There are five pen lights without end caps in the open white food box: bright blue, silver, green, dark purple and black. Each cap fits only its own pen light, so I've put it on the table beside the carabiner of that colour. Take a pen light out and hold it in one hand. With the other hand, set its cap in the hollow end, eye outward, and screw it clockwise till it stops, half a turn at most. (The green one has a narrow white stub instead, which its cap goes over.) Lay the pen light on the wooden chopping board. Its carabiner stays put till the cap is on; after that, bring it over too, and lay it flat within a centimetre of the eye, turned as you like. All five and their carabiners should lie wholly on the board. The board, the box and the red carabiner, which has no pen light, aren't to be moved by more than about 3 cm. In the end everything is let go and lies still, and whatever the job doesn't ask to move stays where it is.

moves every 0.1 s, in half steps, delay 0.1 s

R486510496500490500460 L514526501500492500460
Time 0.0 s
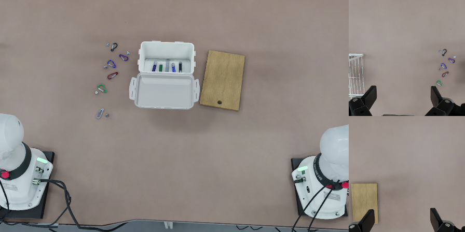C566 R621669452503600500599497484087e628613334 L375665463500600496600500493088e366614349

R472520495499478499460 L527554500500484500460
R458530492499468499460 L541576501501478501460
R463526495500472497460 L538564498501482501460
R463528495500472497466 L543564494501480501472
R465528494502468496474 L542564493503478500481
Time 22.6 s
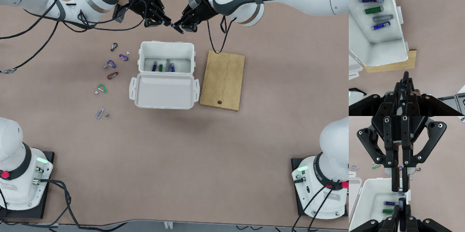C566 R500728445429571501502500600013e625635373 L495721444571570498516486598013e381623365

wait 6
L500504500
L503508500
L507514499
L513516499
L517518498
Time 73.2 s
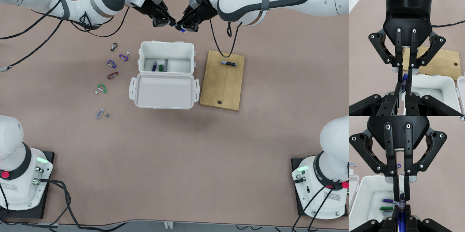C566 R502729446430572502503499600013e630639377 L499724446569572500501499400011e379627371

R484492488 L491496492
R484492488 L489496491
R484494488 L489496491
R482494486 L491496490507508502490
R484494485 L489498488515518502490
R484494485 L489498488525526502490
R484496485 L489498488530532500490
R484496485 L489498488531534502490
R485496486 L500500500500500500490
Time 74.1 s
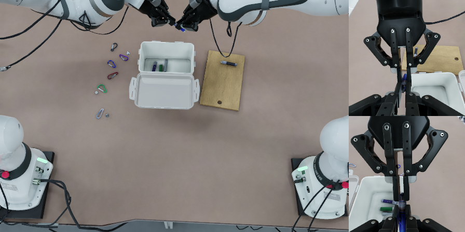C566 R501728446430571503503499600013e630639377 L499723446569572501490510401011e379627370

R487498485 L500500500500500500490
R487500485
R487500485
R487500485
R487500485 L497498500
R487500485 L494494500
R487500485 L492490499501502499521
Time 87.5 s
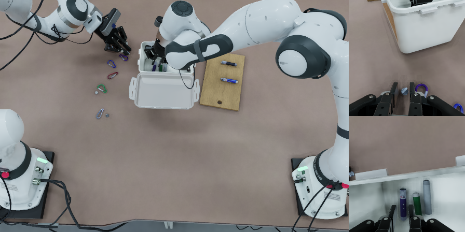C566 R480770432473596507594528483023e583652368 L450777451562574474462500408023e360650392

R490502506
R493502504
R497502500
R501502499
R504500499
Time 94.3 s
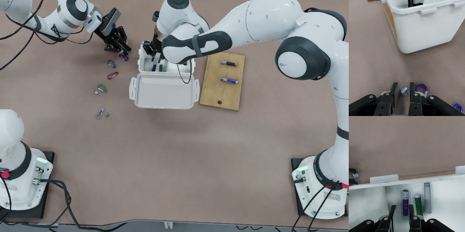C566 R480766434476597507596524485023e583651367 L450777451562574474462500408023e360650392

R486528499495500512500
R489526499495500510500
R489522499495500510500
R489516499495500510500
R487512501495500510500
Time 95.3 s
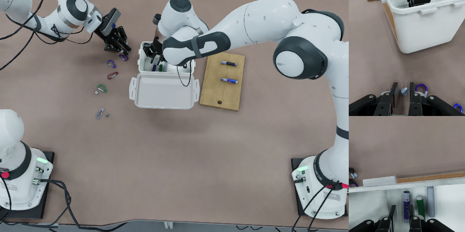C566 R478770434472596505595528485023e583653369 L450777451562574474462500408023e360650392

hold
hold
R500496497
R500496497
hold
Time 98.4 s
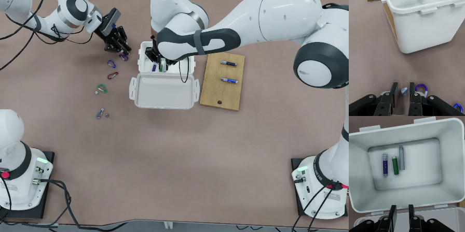C566 R489748413497600496599502486023e586637355 L450777451562574474462500408023e360650392

R500502524507504493500
R497502518506504495500
R495504512504502496500
R494508508
R494510505
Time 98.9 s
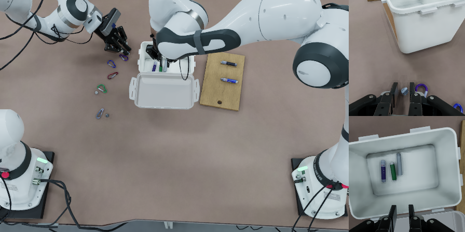C566 R490747415500600500599500484023e585637355 L450777451562574474462500408023e360650392

R497508503
hold
hold
R501496499
R501494499
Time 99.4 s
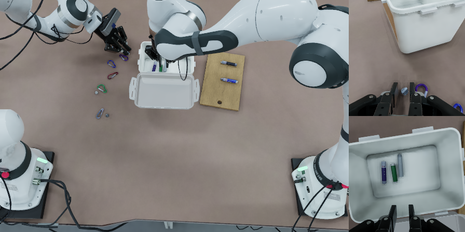C566 R489748416500600500599500484023e584639356 L450777451562574474462500408023e360650392

R501496499
R503496497
R503496497
R503496497
R503496497
R503498497
R503496497
R503496497
R503498497
R503498497
R503500497
R503500497
R503500497
R503502497
R491522516501500507500
R478542536502502514500
R469556552503502519500
R459572566503502524500
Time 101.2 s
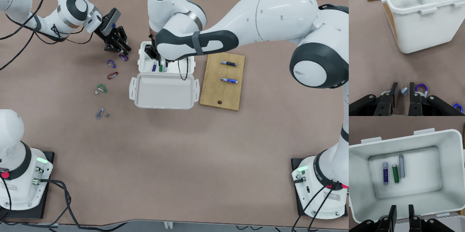C566 R488750418497600502599503483023e584640357 L450777451562574474462500408023e360650392

R456580571501502526500
R453578568501502526500
R452568561501502528500
R450554552500502530500
R452542542498502528500
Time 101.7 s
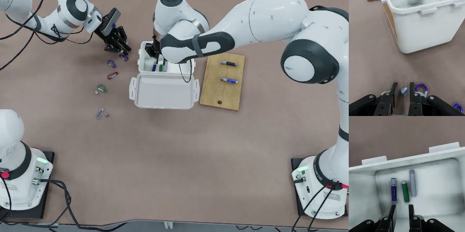C566 R484762428486599506597515483023e583646362 L450777451562574474462500408023e360650392

R460528530496502522500
R463524525497502521500
R465522521497502521500
R466524519497502521500
R472524514495502518500
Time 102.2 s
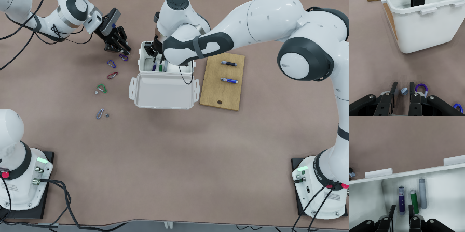C566 R481765432478597507596523482023e583649366 L450777451562574474462500408023e360650392

R480526510495502515500
R481528509495502512500
R483528507495500510500
R483526505495500510500
R483522507495500510500
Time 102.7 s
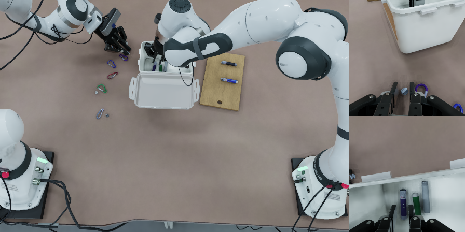C566 R481768432476597507595525482023e583651367 L450777451562574474462500408023e360650392

R481516509496502511500
R481512509496502511500
R481512509495502510500
R483512507495502510500
R485512508497500508500
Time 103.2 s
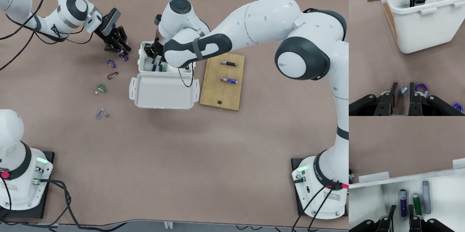C566 R480769432474596506595527482023e583652367 L450777451562574474462500408023e360650392

R487508509498500507500
R490504506
R493500504
R496496501
R499496499
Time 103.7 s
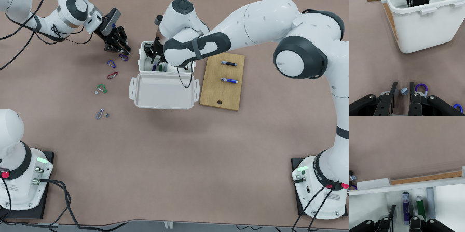C566 R478770434471596506594530481023e583653369 L450777451562574474462500408023e360650392

R500496497
R503498497
R504500496
R504500496
R504500496
R504500496
R504500496
R504500496
R504500496
R504500496
R504500496
R504500496
R503500497
R504498499
R503498500
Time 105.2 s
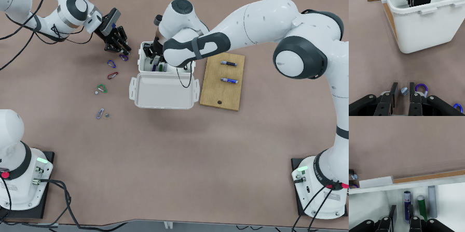C566 R478770433471596505594530481023e583653368 L450777451562574474462500408023e360650392

R504498502
R504498502
R514460485499500493500
R525424467498500489500
R537400443496500480500
R550390424496502474500
R551406422496506469500
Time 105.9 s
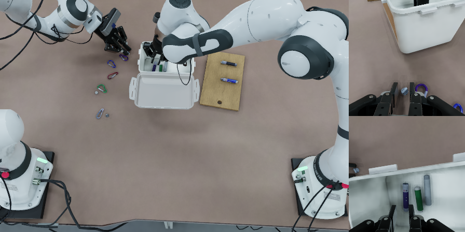C566 R481760427478598502596522483023e584647364 L450777451562574474462500408023e360650392

R549428432498506467500
R543450449498506467500
R536464465501506467500
R525484489503506476500
R511494509507506486500
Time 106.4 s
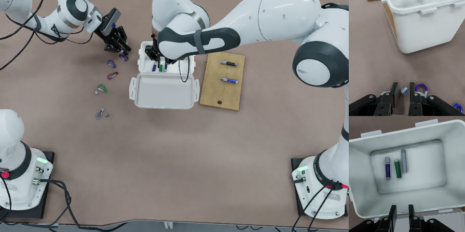C566 R489748413497600496598502483023e586637356 L450777451562574474462500408023e360650392

R501502523509506492500
R501504528509506495500
R498504528509504495500
R496504525509504495500
R494504521507504496500
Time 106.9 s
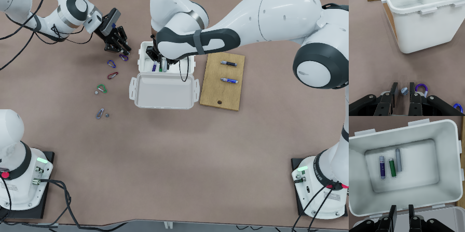C566 R490747414499600498598500482023e585637355 L450777451562574474462500408023e360650392

R489504515
R490508509
R491508505
R494506502
hold
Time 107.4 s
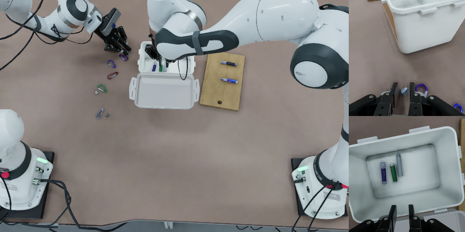C566 R489748416500600500598500480023e584638356 L450777451562574474462500408023e360650392

hold
R503496497
R503496497
R503496497
R503496497
R503496497
R503496497
R503496497
R503496497
R503496497
R503496497
R503498497
R503498497
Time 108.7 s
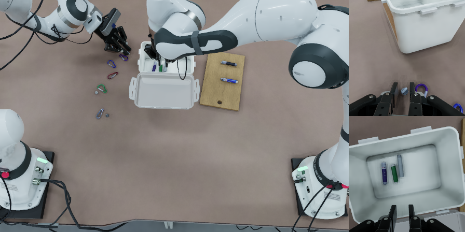C566 R489748416500600500598500480023e584639356 L450777451562574474462500408023e360650392

R503500497
R503502497
R503502497
R503502497
R492522518501500507500
R479542537502500514500
R470556553503500519500
R462572566504500523500
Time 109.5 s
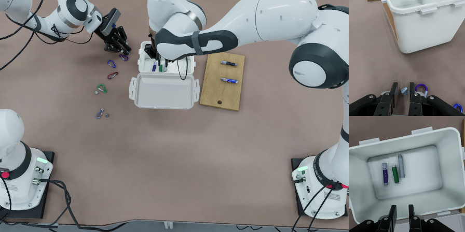C566 R488750418497600501598503479023e584640357 L450777451562574474462500408023e360650392

R455580570504498526500
R454578565503498524500
R454568560503498527500
R453554552501498528500
R455540545500498527500
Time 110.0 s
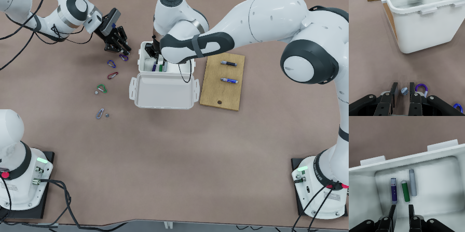C566 R484762428486599506597515480023e583646362 L450777451562574474462500408023e360650392

R463526533499500523500
R467524526497500521500
R468522521499500520500
R471526518499500520500
R475524514498500515500
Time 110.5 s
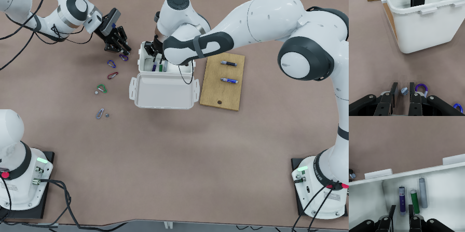C566 R481765432477597507595524480023e583649366 L450777451562574474462500408023e360650392

R481528509496500514500
R485528508496498511500
R485530508495498510500
R487528506495500510500
R485522508495500510500
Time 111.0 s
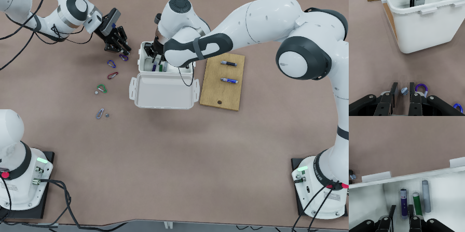C566 R481768432476597507595525481023e583651367 L450777451562574474462500408023e360650392

R484516509497500508500
R484512509497500508500
R484510509497500508500
R484510509497500508500
R487510509498500507500
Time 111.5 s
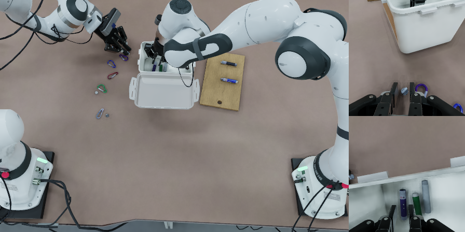C566 R480769432474596506594527480023e583651367 L450777451562574474462500408023e360650392

R488510508
R490506506
R493502504
R494498502
R497496500
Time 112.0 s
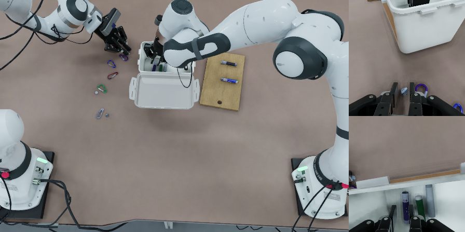C566 R478770433472596506594529480023e582653368 L450777451562574474462500408023e360650392

hold
R503498497
R506500498
R506500498
R506500498
R506500498
R506500498
R506500498
R506500498
R506500498
R506500498
R504500499
R504500499
hold
R514462482499500496500
R523426466498500489500
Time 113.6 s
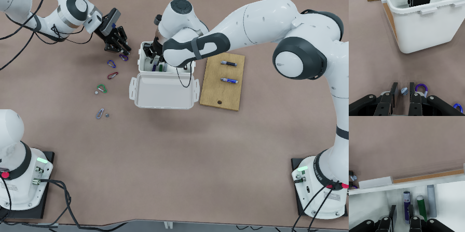C566 R478770433472596506594529480023e583651367 L450777451562574474462500408023e360650392

R538400440496500480500
R547386418496500474500
R548398415495502470500
R544420423496506469500
R542442442498506467500
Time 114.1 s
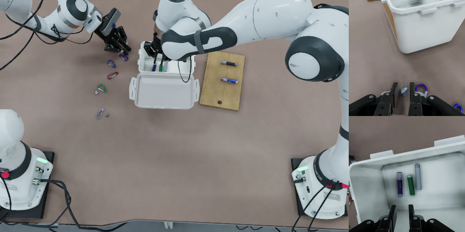C566 R485753421486599499597514482023e585642361 L450777451562574474462500408023e360650392

R536458460501506467500
R525478483504506475500
R512488505507506483500
R502496520510506491500
R500498527510506494500
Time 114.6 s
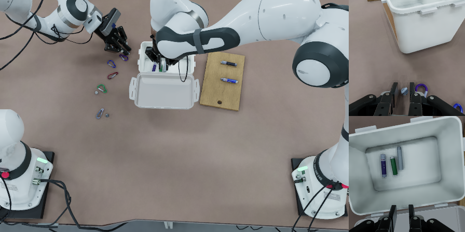C566 R489748413498600495598501482023e585638356 L450777451562574474462500408023e360650392

R498498525510506494500
R497498524510506494500
R492498518509506495500
R491502511506504498500
R493504507
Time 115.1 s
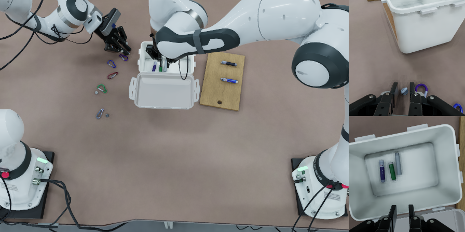C566 R490747415500600499598500480023e585638356 L450777451562574474462500408023e360650392

R496508504
R498506504
R500504503
hold
hold
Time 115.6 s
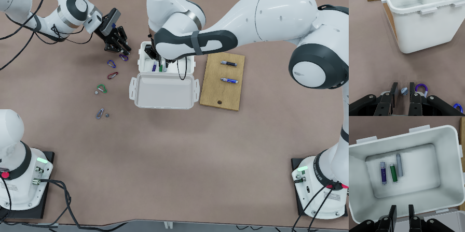C566 R489748416501600499598499479023e584639356 L450777451562574474462500408023e360650392

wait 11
R489518518501498507500
R479538537502498514500
R470554553503496519500
R464572564504494523500
R461580564503494524500
R458576561501494526500
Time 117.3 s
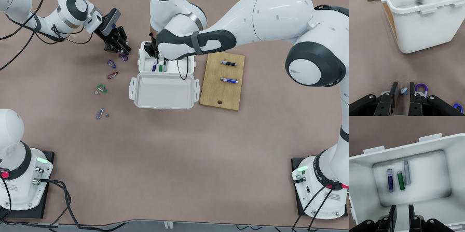C566 R486755423492600503598508480023e583643360 L450777451562574474462500408023e360650392

R457564554501494526500
R458552546500494527500
R461540537500496527500
R469526525499496520500
R475524517497496518500
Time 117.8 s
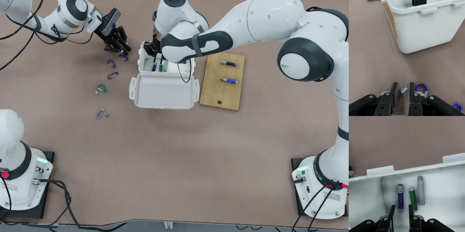C566 R482764431480598506596520483023e583649365 L450777451562574474462500408023e360650392

R475522511497496518500
R477522510497498518500
R483522507498498515500
R488526505496498511500
R490528501495498510500
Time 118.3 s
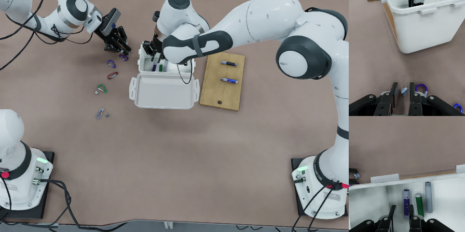C566 R480766433475597507595526484023e583651367 L450777451562574474462500408023e360650392

R492528499495498510500
R490526498497500508500
R492522499497500508500
R492516499495500507500
R492512499495500507500
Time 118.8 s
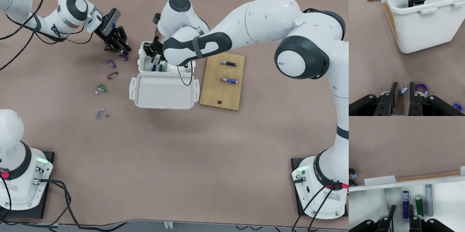C566 R479769433474596506595526484023e583652368 L450777451562574474462500408023e360650392

R492510499495500507500
R492510499495500507500
R493510501497498505500
R496508504
R497506503
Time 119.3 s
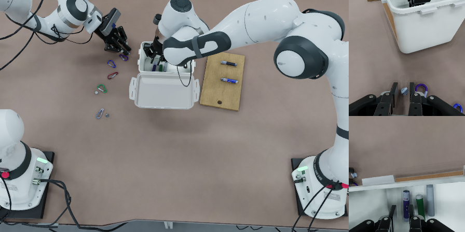C566 R479770433472596504595528484023e583653369 L450777451562574474462500408023e360650392

R497502503
R496498501
R496496501
R497496500
hold
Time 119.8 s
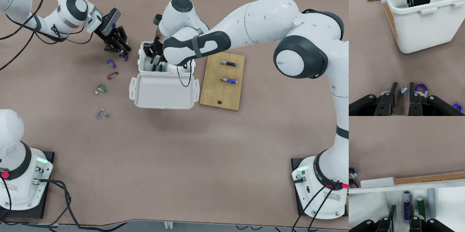C566 R478770433471596504594529484023e583653369 L450777451562574474462500408023e360650392

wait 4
R514464482500500494500
R525428465498500489500
R542404439497500479500
R557386417496502471500
R565396413496504466500
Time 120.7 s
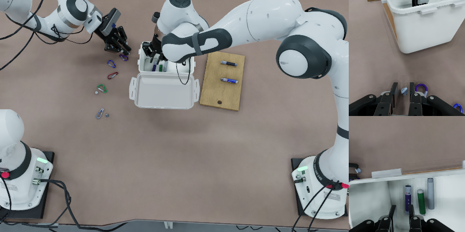C566 R479761429476597501596524486023e584649366 L450777451562574474462500408023e360650392

R567416419499506463500
R569438436501506462500
R565454453502508460500
R555474478508508469500
R541484498510508478500
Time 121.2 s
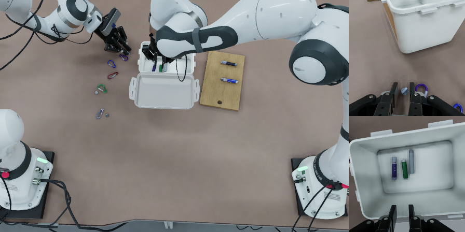C566 R486749414494600495599505486023e585640358 L450777451562574474462500408023e360650392

R530490513511506485500
R527492519511506488500
R526492520512506489500
R523492520510506491500
R519492512509506492500
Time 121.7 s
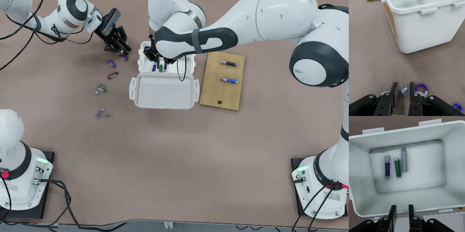C566 R488749415498600497599501486023e585639357 L450777451562574474462500408023e360650392

R512490505506504495500
R507492502
R504494499
R503500497
R504504499
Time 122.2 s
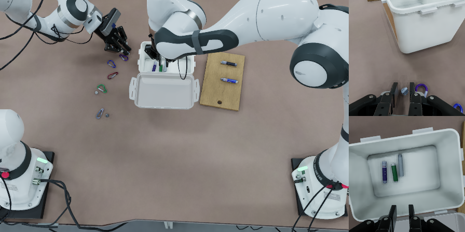C566 R489747416500600500599499484023e584638356 L450777451562574474462500408023e360650392

R504506499
R503506497
R503504497
hold
hold
hold
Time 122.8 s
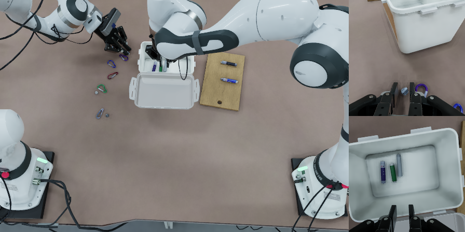C566 R490748416501600499599499484023e585638356 L450777451562574474462500408023e360650392

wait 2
R486518520502500509500
R474540539503502516500
R467556553503502519500
R462572563503502521500
R456580565501502523500
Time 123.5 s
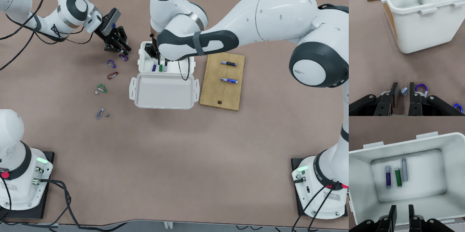C566 R487752421494600503598506482023e584640358 L450777451562574474462500408023e360650392

R454576562500500524500
R454566557500498524500
R455552548498498525500
R455540540498500525500
R462526526496500520500
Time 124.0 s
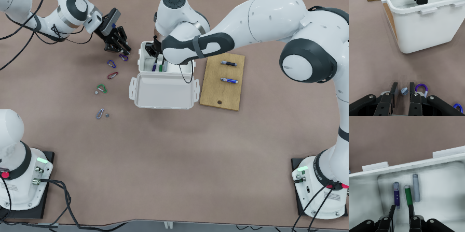C566 R483763430482598507596519481023e583647363 L450777451562574474462500408023e360650392

R465524518495498518500
R468522512495498518500
R468524512493498519500
R474522510493498517500
R480526507493498514500
